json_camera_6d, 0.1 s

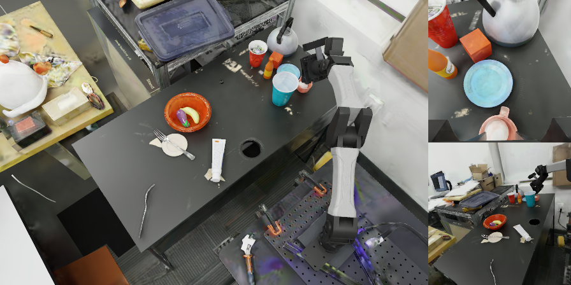R 374 -253 1265, -25 -18 95, 92 -34 17, 39. Camera 1071, 1 -46 -89
{"arm": {"position": [0.374, -0.253, 1.265], "rotation": [-0.295, -0.921, -0.253, 0.923, -0.343, 0.175], "gripper": 0.039}}

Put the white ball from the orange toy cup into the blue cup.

{"arm": {"position": [0.374, -0.249, 1.267], "rotation": [-0.298, -0.923, -0.242, 0.922, -0.344, 0.178], "gripper": 0.039}}
